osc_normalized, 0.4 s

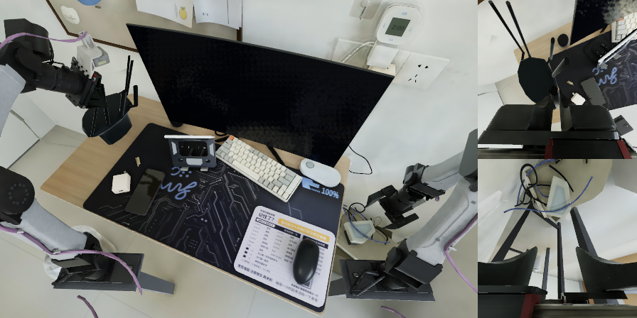R 223 -505 -135, 0 -1 -100, -91 -41 1, 87. L 404 410 256, 56 -35 -75, -64 -75 -12, 10. Camera -84 -5 719, 54 3 -84, 3 -100 -1

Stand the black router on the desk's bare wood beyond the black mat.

[-0.017, -0.153, -0.252, -0.004, -0.008, -0.032, -1.00, 0.215, 0.095, -0.175, 0.001, -0.012, -0.090, 1.00]
